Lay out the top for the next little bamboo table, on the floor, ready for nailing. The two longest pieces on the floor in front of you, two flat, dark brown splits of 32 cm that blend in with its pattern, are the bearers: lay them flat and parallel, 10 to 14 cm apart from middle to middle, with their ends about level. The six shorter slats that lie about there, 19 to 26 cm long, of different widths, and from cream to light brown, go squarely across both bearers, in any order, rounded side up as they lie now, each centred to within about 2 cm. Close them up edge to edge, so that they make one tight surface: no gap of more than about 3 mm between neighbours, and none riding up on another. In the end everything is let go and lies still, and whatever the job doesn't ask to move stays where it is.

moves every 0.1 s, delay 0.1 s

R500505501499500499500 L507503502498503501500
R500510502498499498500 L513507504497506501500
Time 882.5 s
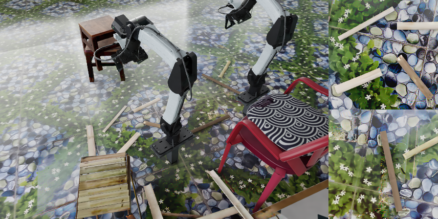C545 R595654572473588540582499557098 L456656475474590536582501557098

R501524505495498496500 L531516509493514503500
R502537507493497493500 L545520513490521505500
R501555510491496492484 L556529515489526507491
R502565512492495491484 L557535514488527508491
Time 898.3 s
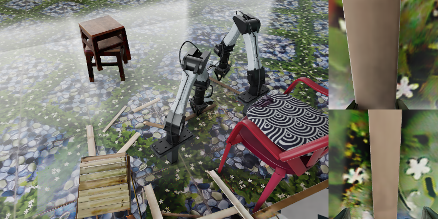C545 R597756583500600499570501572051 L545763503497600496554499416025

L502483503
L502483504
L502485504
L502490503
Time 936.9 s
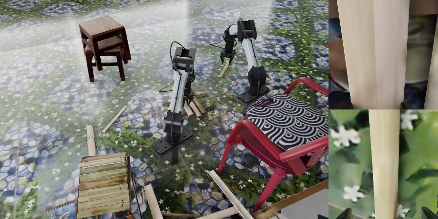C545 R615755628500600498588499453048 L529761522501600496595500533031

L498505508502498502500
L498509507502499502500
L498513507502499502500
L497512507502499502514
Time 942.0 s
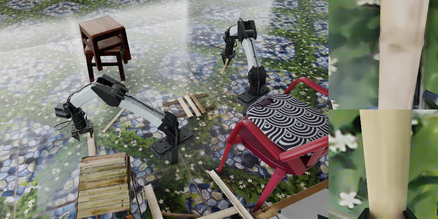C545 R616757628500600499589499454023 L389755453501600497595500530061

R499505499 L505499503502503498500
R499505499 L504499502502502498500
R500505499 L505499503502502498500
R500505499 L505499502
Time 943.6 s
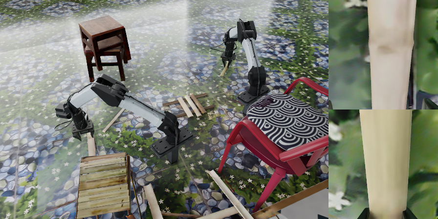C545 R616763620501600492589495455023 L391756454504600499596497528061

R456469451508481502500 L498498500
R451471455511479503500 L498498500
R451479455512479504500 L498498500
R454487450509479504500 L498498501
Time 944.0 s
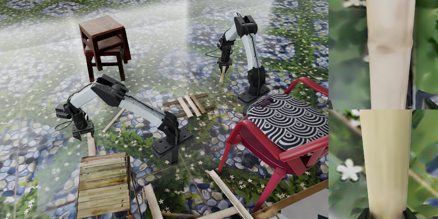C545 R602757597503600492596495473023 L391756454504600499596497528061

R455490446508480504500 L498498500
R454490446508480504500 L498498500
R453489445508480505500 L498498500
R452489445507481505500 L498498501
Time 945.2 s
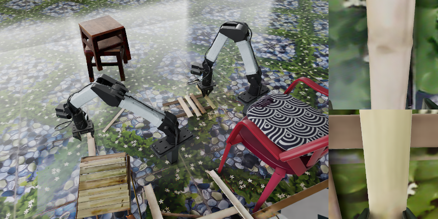C545 R562759537503600499593498536023 L391756454504600499596497528061

R498514498501502503500 L498498500
R497505500501502503500 L498498500
R497500500501501503500 L498498500
L498498501
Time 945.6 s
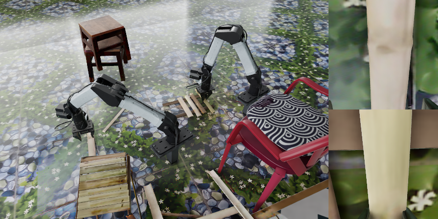C545 R562763537502600500594498534023 L391756454504600499596497528061

R501503499 L499498500
R502507499 L499499500
R503507498500500501514
R504505498499500500511
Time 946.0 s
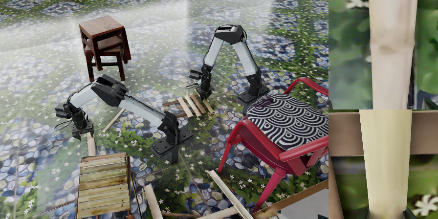C545 R561764537501600500594499533027 L390755454503600499596497528062

R503502498500500500506
R502501498
R502501498
R503501499
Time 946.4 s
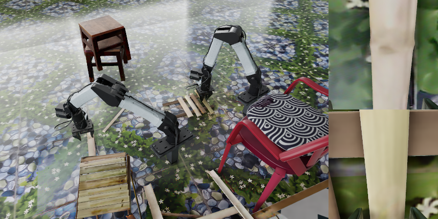C545 R561764537500600500594500533033 L390755454503600499596497528062

R504501498
R503500498
hold
hold
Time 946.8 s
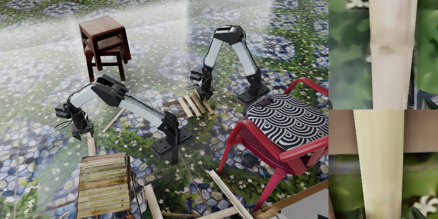C545 R562765536501600500594499533034 L390755454503600499596497528062

hold
R496487502500500502500 L504510503
R493475503501500504500 L508521506499502500500
R494457503501499503500 L508529505
R495444502501497503500 L508535504
R502439502500488500500 L506533503500501499496
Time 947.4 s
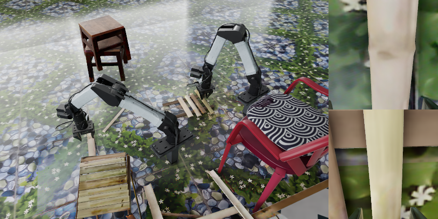C545 R560756537497600502594502533033 L390757455501600499596500527062

R509441502499479498500 L508535500
R515455505499467496500 L513539499499500496500
R518467508499460496500 L516542498499500494500
R519482508499454496509 L518540497498500493500
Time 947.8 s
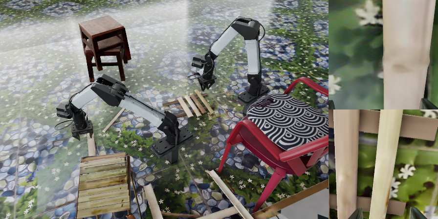C545 R563741539498600502584501554033 L388759456497600500596503527058

R517490509499450497509 L518536497498500493500
R513493509499448499509 L516531498499500494500
R513494510499447500500 L515528498499500495500
R513494510500447500500 L515528498499500495490
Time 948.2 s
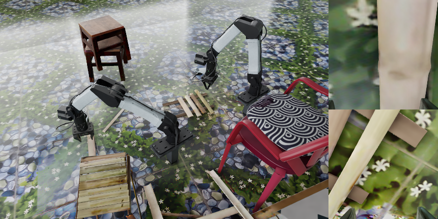C545 R568741542501600500552500586045 L388761456498600500596502527058

R513494510500447501500 L516528498499500494490
R511493510500448501500 L516526498499500494486
R510493510500449502500 L512519499499500495490
R507493508500458502500 L507510500499500498486
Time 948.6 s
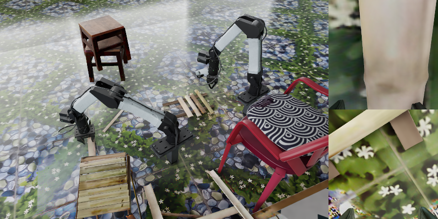C545 R572741545502600499507500600045 L391766455501600499596499527040

R506494506500467502500 L505510499499500498490
R502494503500478502500 L499490500500500501495
R500494502500487502500 L492470500500500504500
R498493501500492502500 L497470499500500502500
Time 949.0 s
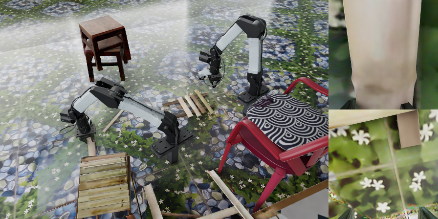C545 R575741546503600500482501598045 L392766456503600499596498527031

R498493501500496502500 L500470498499500500500
R498493501500497502500 L498470499
R498493501 L496469500
R498494501 L494469500
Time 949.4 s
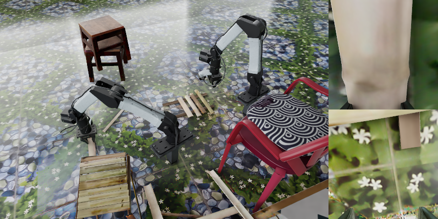C545 R574740547502600500479500598045 L394766455505600498596496527031

R499496500 L493469501
L493469501
L492470501501499503500
R498499500 L491472502501500504500
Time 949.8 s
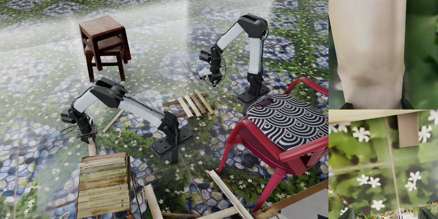C545 R575739547502600500478500597045 L395764455506600498596494527031

R497499500 L490478502501500504500
R497499501 L493488501501500503500
R497499501 L497498500
R498499501 L498502500
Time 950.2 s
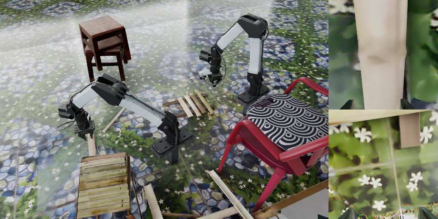C545 R574739547501600500478501597045 L393758455503600499596498527031

L498502500
L498502500
L498502500
L498502500
L499502500
L500503500
L500503500
L500503501
L500503501
L502505501500499500516
L505507501500499500516
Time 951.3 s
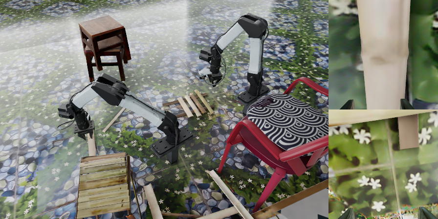C545 R574739547501600500478501597045 L392758455502600499596498527038

L505512501500499499524
L507516500500499498516
L506520500500499498508
L508525500
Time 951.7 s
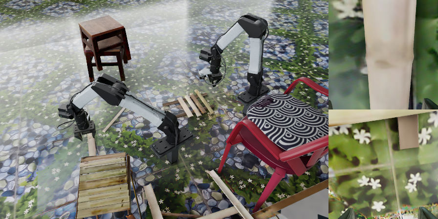C545 R574739547501600500478501597045 L391758456500600499596500527062

L510527499499499497496
L511527499499499496500
L511525499499499496500
L510525499499499496500
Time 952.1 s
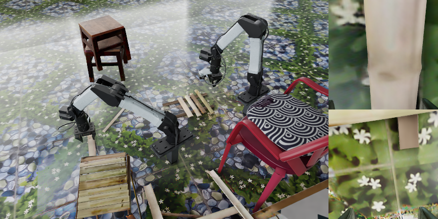C545 R574739547501600500478501597045 L391763456500600499596500527059

L510521499499499497500
L509516499
L508512500
L509511499499499497500
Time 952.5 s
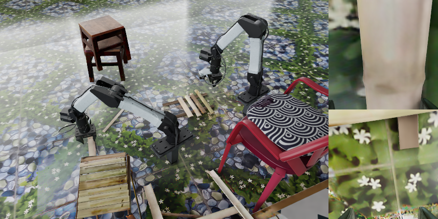C545 R574739547501600500478501597045 L391765456500600500596501527059

L510511499499499497500
L510511499499499496500
L510511499499499496500
L509509499499500497500
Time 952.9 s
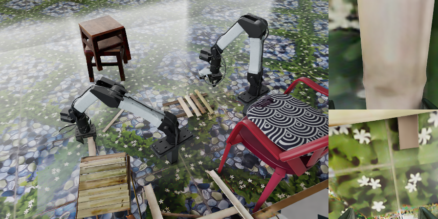C545 R574739547501600500478501597045 L392767456501600499596500528059

L506505500
L505503500
L505503500
L505503500
L505503500
L505503500
L505503500
L505503500
L505503500
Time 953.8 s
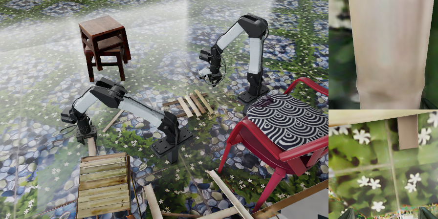C545 R574739547501600500478500597045 L392767455501600498596500528059

L505503500
L505503500
L506505500500500498490
L506506500500500498490
L506507500500500498485
L505505500501500498490
L505505500501500498485
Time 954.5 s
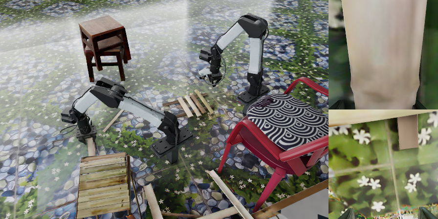C545 R574739547501600500478500597045 L392767456501600498596500527041

L505505499501500498489
L505505499500500498494
L505505499500500498495
L505505499500500498495
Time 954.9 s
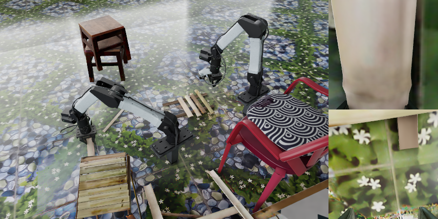C545 R574739547501600500478500598045 L392767456501600498596500527036

L500486501501500500505
L495466502502500502500
L500466501501500500500
L504466499500500498500
L497467501
L491468502501500503500
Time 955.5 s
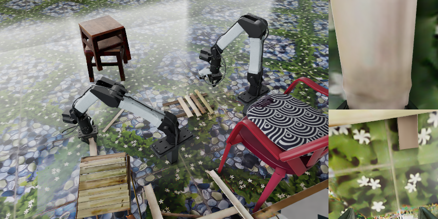C545 R574739547501600500478500598045 L397766455507600497596494528036

L487469503502500505500
L485469504502500506500
L484469504502500506500
L484469504502500507500
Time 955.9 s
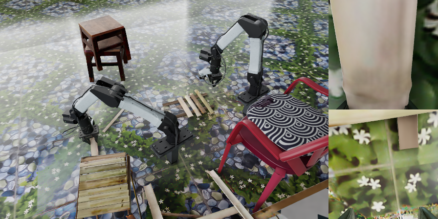C545 R574739547501600500478500598045 L398766454509600497596493528036

L484471504502500507500
L486478504502500506500
L492490502501500503500
L497500500
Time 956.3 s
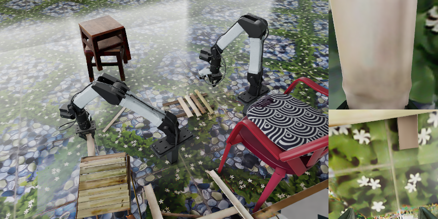C545 R574739547501600500478500598045 L393758455502600499596498528035

L499504500
L499504500
L499504500
L500505500
